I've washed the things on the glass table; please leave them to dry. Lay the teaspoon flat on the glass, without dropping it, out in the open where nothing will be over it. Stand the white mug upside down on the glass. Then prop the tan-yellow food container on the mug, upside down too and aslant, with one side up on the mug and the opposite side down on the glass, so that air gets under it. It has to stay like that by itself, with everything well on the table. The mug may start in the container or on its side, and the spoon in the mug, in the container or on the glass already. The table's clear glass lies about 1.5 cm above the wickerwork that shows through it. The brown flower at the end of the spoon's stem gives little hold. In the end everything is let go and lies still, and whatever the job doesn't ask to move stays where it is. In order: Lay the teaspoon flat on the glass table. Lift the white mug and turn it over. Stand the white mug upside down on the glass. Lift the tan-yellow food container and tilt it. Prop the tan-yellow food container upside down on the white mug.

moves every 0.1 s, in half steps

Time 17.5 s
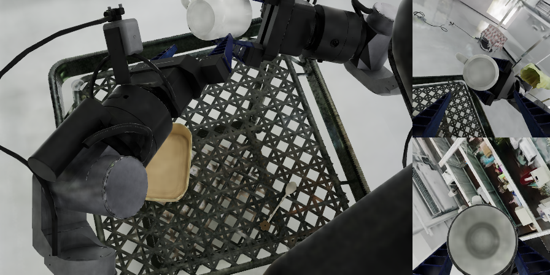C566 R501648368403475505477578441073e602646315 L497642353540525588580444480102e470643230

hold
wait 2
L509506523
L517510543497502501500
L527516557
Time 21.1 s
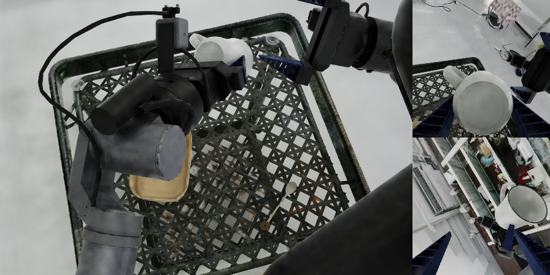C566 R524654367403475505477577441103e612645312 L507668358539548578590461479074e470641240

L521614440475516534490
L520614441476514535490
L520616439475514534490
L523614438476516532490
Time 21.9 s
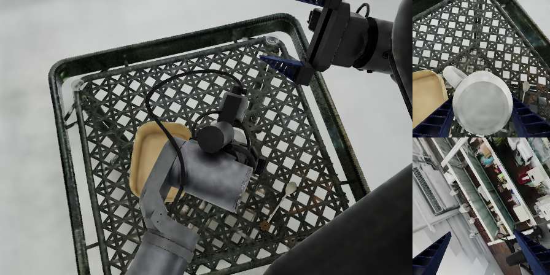C566 R524654367403475505477577441103e612645312 L512713335519585550595497468074e476644242

L510586471487508515490
L507576486494504506490
L500556493
L503542492
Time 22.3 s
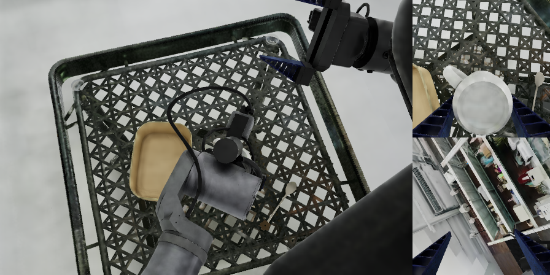C566 R524654367403475505477577441103e612645312 L513727333516587546594501466074e480646244

L503528495
L502524494
L502514497e496496507
L503506495e494496506
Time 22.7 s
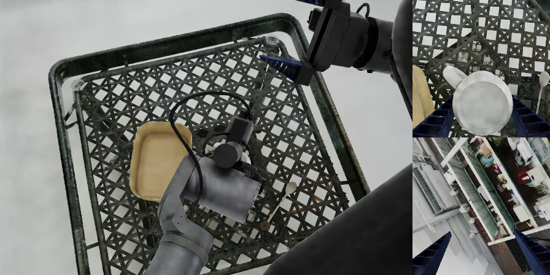C566 R524654367403475505477577441103e612645312 L513730333516587546594500466074e481646244

hold
hold
hold
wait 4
L500502500500500500521
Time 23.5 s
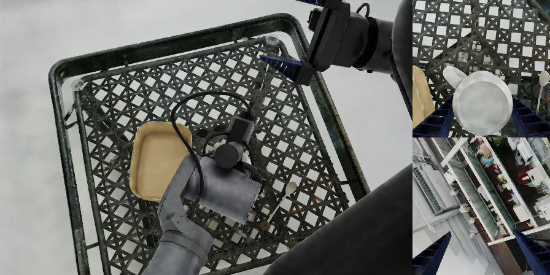C566 R524654367403475505477577441103e612645312 L513730333516587546594501465076e480645245

L500502500500500500521
L500502500500500500514
hold
hold
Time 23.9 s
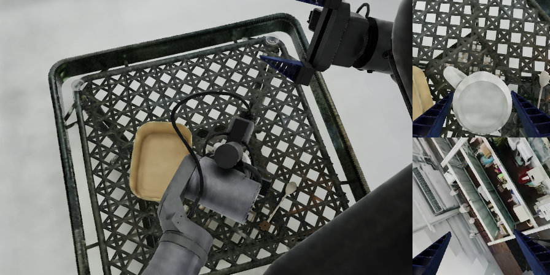C566 R524654367403475505477577441103e612645312 L513730333516587546594501466093e480645244

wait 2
L496478488500500500509
L493458478500500500509
L480430465
L471410457501498498496
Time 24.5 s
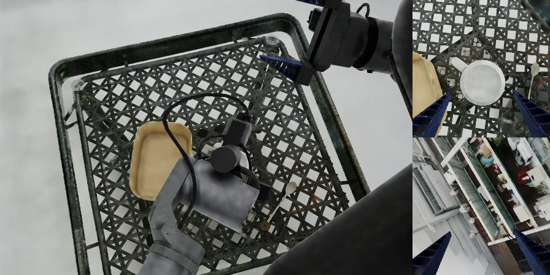C566 R524654367403475505477577441103e612645312 L510720327516588545594501466101e474644238

L431424466504490493460
L396444478508484488460
L367472482508480488460
L368484488507480486476
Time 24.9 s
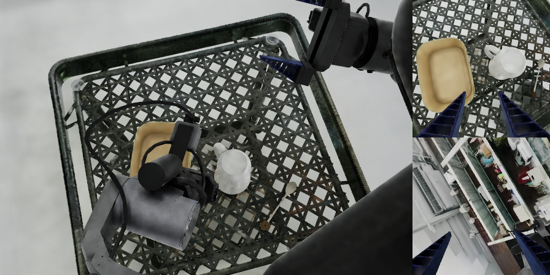C566 R524654367403475505477577441103e612645312 L490710322519584551597493475049e462637226

L365508486506480487488
L362522486505480489500
L381534483502482489500
L392534488503482492500e494494494
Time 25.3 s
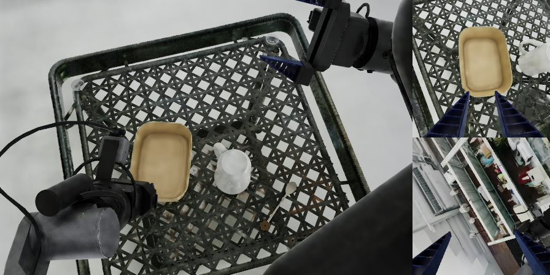C566 R524654367403475505477577441103e612645312 L466715320520580557598485487042e455631221

L421526492504486493500e503502499
L441520491502488494500
L468510493499494497500
L487500501
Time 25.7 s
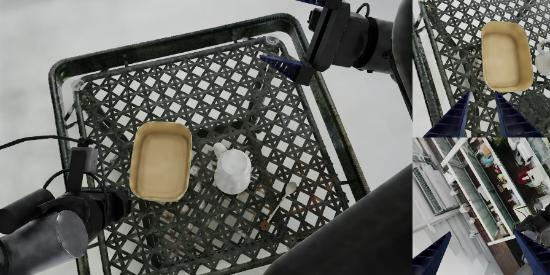C566 R524654367403475505477577441103e612645312 L456718318519579559598482492042e455631221

L498496503
L498498503
L498498503
L498498503
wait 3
L507514514
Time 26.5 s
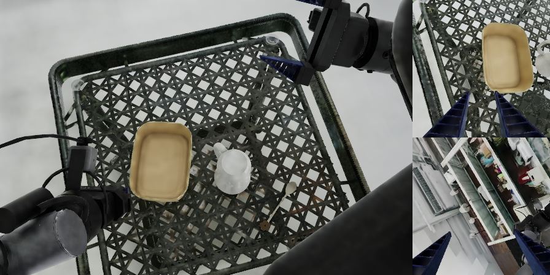C566 R524654367403475505477577441103e612645312 L456718319519579559598482492042e455631221

L514530529503498499500
L521548541
L519560544500496500500
L515554542
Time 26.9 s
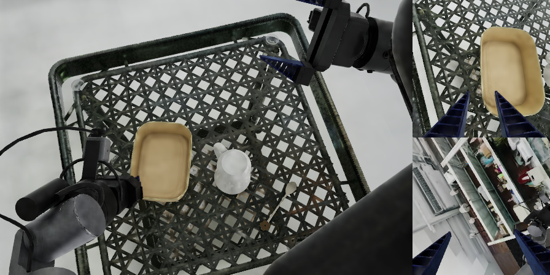C566 R524654367403475505477577441103e612645312 L460727328518577561598482494042e461637232

L510548531
L503536521
L504528515
L500516507
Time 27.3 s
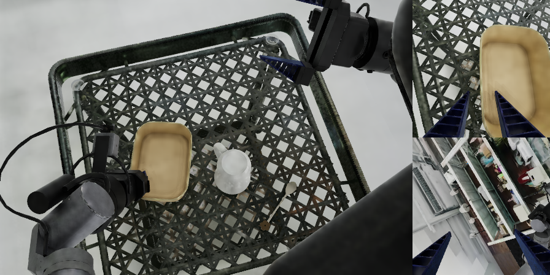C566 R524654367403475505477577441103e612645312 L461734333518578561598482494042e465639241

L499504502
hold
hold
hold
hold
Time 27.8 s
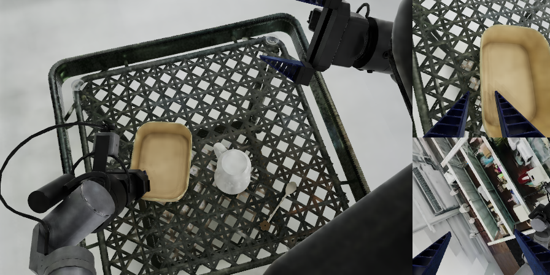C566 R524654367403475505477577441103e612645312 L461734333517578561598482494042e466639241

L500500500500500500460
L501502498500500500460
L501502498500500500472
L500500500500500500493
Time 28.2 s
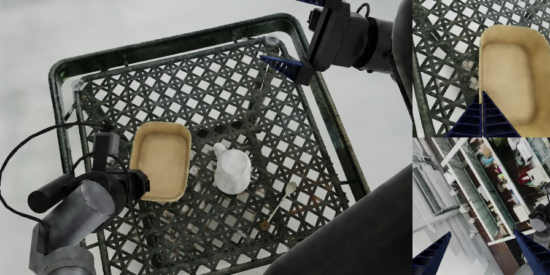C566 R524654367403475505477577441103e612645312 L461734333517578561598482494004e465639241

hold
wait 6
R499496497507494497500 L500480500
R499494494513490495500 L500460500
R498490492524486490495 L508436503503502499497
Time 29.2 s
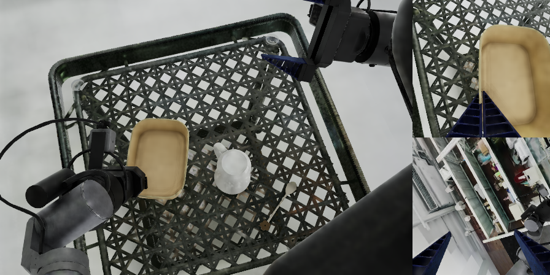C566 R524653366402478498482582446102e613643316 L460729333517578561598482496004e463637237

R497490486531482487495 L517422504507504497497
R497484486536478486493 L533408508517504492497
R496486485537478484495 L543400512527504489497
R497484486538478482493 L552396513531504487497
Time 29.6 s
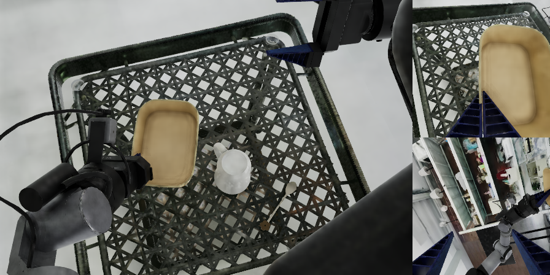C566 R524650364402492480499595467094e615638324 L467710335523568570597477490004e459635226

R498484482538476482495 L553392514533504486497
R497484483540476484494 L558392515534504485497
R497486483540476484500 L554394513534504485497e520510456
R497484483540476484493 L552396513533504486497e526512462
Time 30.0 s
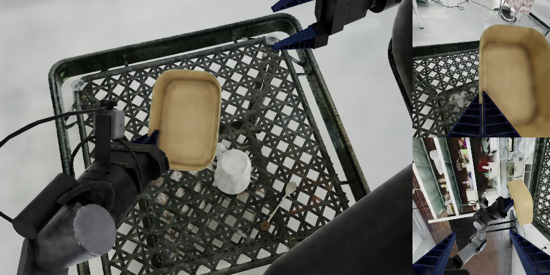C566 R524647361407513465515599497087e617632333 L478688338531546583594471481004e461636217

R497484483538476482495 L552396513532502485497
R497484483538476482495 L545410511528502487497
R498486484537476484500 L539424510524502490497
R498486484537476484500 L529442507518502491497
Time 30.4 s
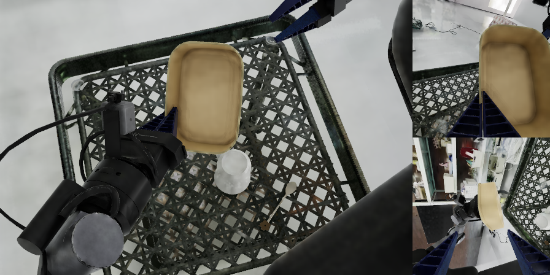C566 R523644358417535456525593527081e618624340 L487670340536527590591468473004e465637212

R498486484538476482500 L522454507514502493497
R498486484534478485500 L509478504507500497497
R497488486529482489500 L504494501
R500494490520488492500
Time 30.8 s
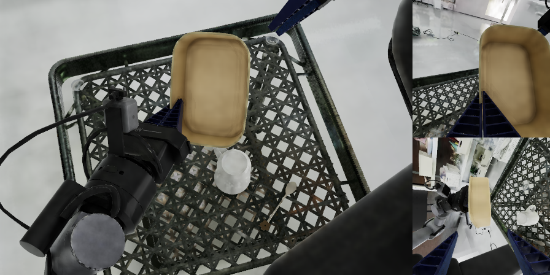C566 R523642356427553456528581551081e617618346 L489666341536522591590467472004e467638212

R500494493514490493500
R501498496508494496500
R498498496
hold
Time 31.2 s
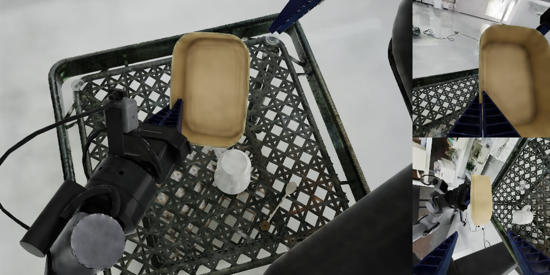C566 R523641355430557456528578556081e616617347 L489666341536522591590467472004e467638212

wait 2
R490512491
R479520481
R467530470501502503500
R460536466
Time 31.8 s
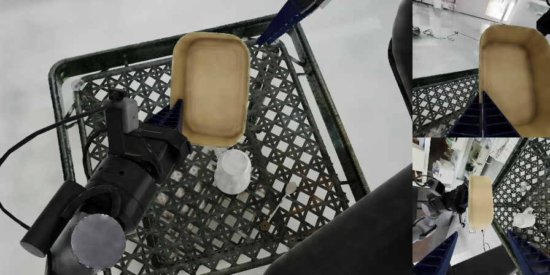C566 R518646352429557458528578556081e615619345 L489666341536522591590467472004e467638212

R462534467
R465528474
R472520481
R475514483
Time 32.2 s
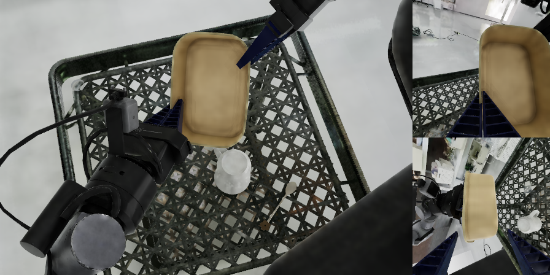C566 R512651347429557458528578556081e612623344 L489666341536522591590467472004e467638212

R486508493500500500460
R493502496500500500460
R497498501500500500462
R498498499499500502481
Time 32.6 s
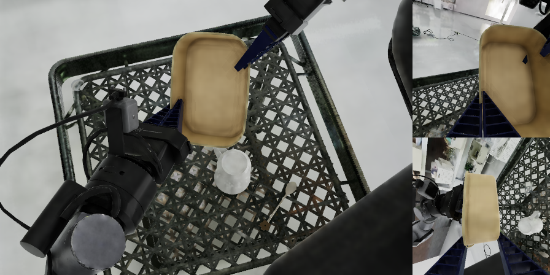C566 R511652346429557458529578556045e611624344 L489666341536522591590467472004e467638212

R498500499499500502486
R498500499499500502486
R498500499500500500486
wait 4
L500498500498500499517
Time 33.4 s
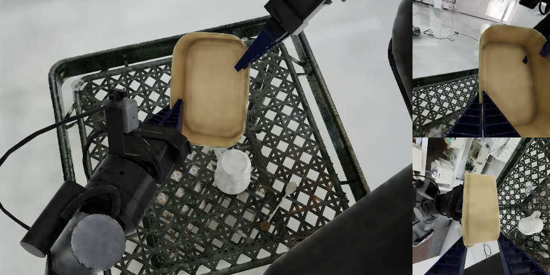C566 R511652346429557457528578556045e611624343 L489666341536522591590467472005e467638212

L500498500498500499517
L500500500502502501512
hold
L496502499
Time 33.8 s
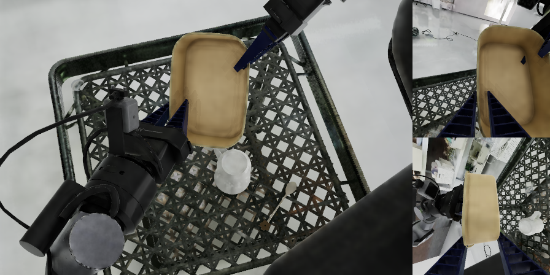C566 R511652346429556457528578556045e611624343 L489666341537522590590467471019e467638212

hold
hold
L491496484500500500506
L485492468500500500506
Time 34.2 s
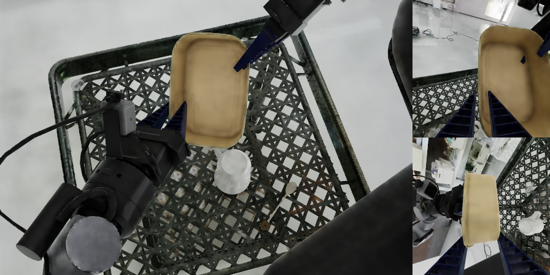C566 R511652346429556457528578556045e611624343 L488665339537522590590467471023e467637209

L478488447500500500515
L474484432500500500512
R502508501509498501490 L472484430500500500511
R502516501517496504490 L474484434500500500506
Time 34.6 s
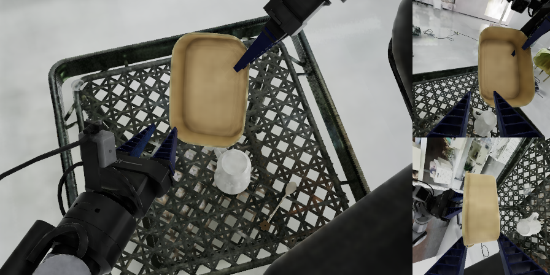C566 R510653347429558459527575560045e611624343 L483662326537521590590466471039e468634199

R504528498527492506490 L479488449e529494461
R506538499537488506490 L484492463e531502472
R507542497542486506490 L492492483
R507544497543486507490 L496496495
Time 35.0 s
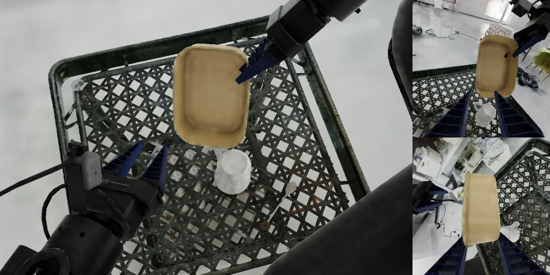C566 R511660347429564471518556581045e615626340 L480661319537522590590467472041e472633194

R508546496543486507490
R506544494545484509490 Le517512504
R506544494546484507490 Le521516505
R506546494544486506490
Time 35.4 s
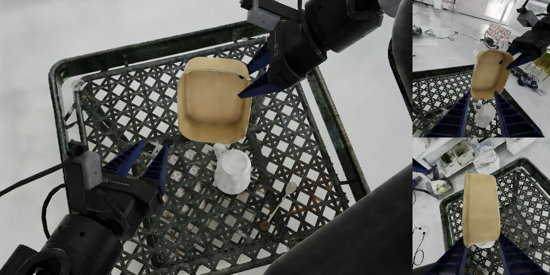C566 R512669347428568486506526596045e621629334 L480660319537521590590467471041e474634194

R506546494543486507490
R506544494543486507490
R506544492543486507490
R504546491542486509490 Le518514505
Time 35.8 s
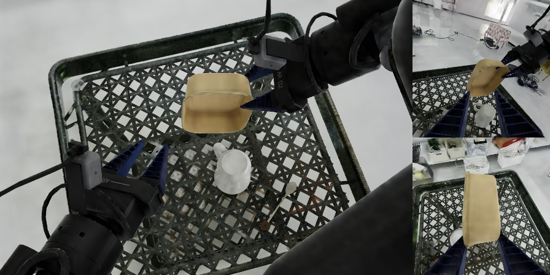C566 R513678348425566502495491599045e627632325 L480661319537522590590467471041e474635194

R504548491542486509490 Le521514505
R506548492543486507490
R507548493542486506490
R507548493542486506490
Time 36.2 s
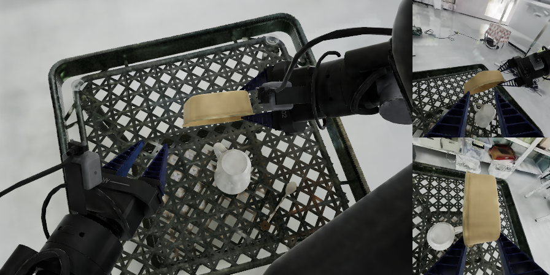C566 R514687347420558515486458590045e631635315 L480660319537521590590467471041e476636195

R506548494543486507490
R507550493543486507490
R511552495542488506490 Le517510504
R509552497542488506490 Le518512505
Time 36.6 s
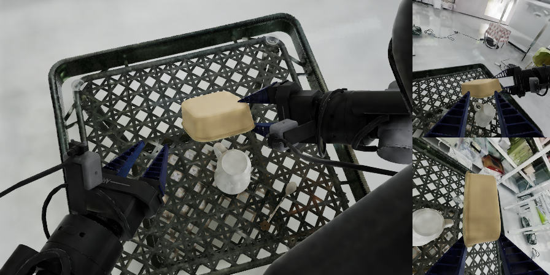C566 R515696347414546524481430569045e632637306 L480661319537522590590467471041e477637195

R508552496540488505490
R508552496540488505490
R507564497525494502490
R507578497510498500490
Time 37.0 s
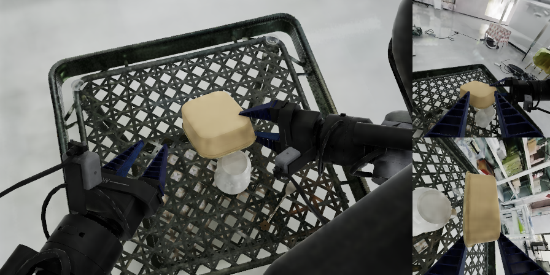C566 R516707346411537527480415549045e627641301 L480660319537522590590467471041e478638196

R503560499
R503544499e470518484
R500530500e475514480 Le514508505
R502524504 Le515510506
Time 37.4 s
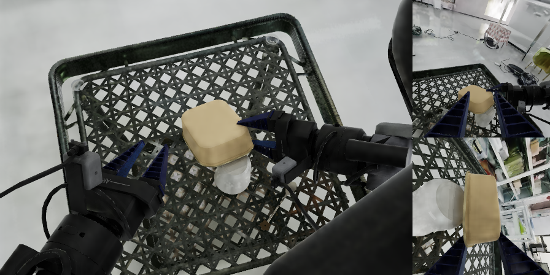C566 R516715346411537527479415548045e621644299 L480661319537522590590467471041e479638196

R505514503
hold
hold
hold
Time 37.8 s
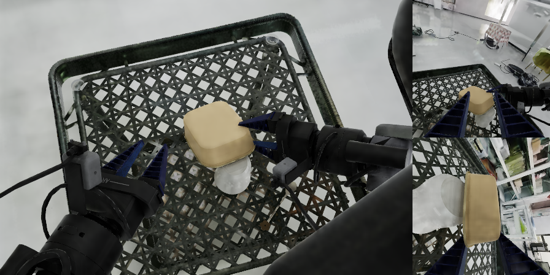C566 R516717346411537527479415548045e621645299 L480660319537522590590467471041e480639196

hold
hold
hold
hold
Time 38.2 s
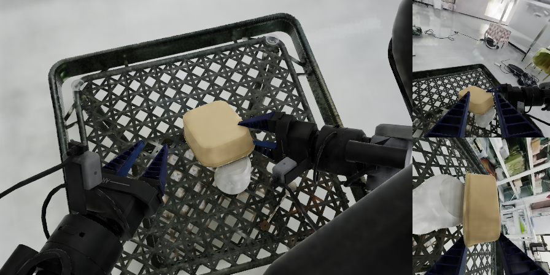C566 R516716346411537527479415548045e620645299 L480660319537522590590467471041e480639196

R500502500500500500520
R500502500500500500520
R500500500500500500515
hold
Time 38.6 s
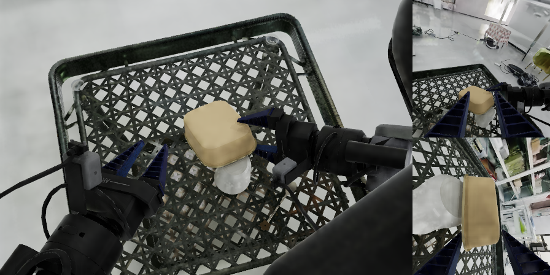C566 R516717346411537527479415548063e620645299 L480661319537522590590467471041e480639196

hold
hold
hold
R519492493
R538484490
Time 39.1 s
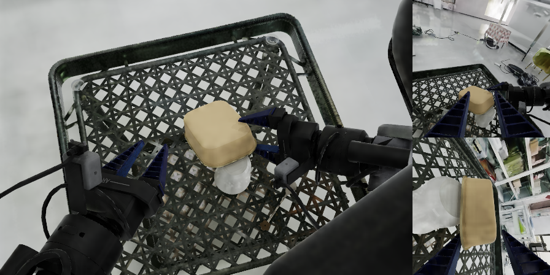C566 R517715346411536527480415548064e621644299 L480661319537522590590467471041e480639196

R568478481
R583468474
R565448479
R538432487
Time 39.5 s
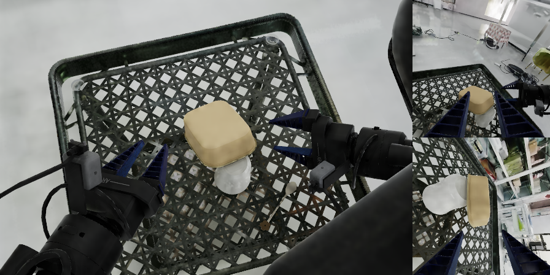C566 R531707342411537527479415548064e636636294 L480661319537522590590467471041e480639196

R517438497
R513458502
R508478503
R503494499
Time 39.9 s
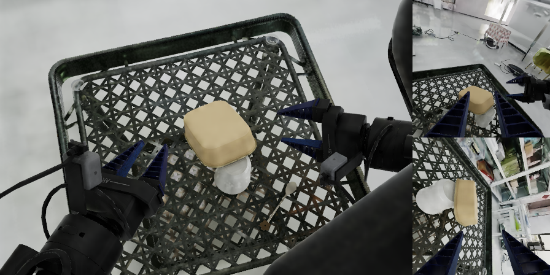C566 R533699342411536527480414548064e641631294 L480661319537522590590467471041e480639196

hold
hold
hold
hold
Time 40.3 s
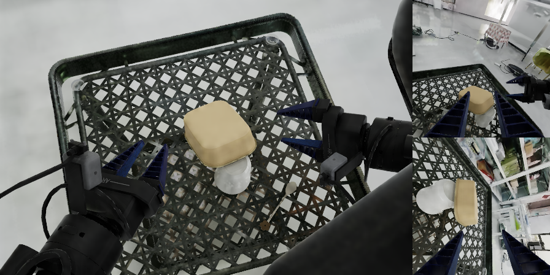C566 R533699342411537527480415548064e641631294 L480661319537522590590467471041e480639196

hold
hold
hold
hold
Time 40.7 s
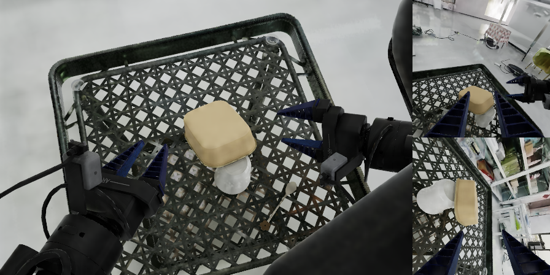C566 R533699342411537527480415548064e641631294 L480661319537522590590467471041e480639196

hold
hold
hold
hold
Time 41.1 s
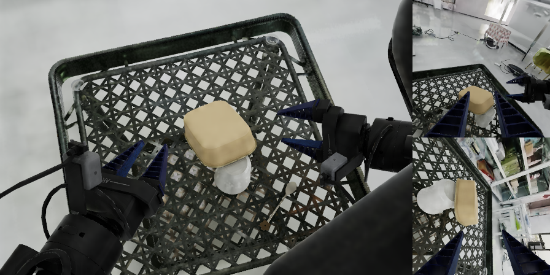C566 R533699342411537527480415548064e641631294 L480661319537522590590467471041e480639196

done
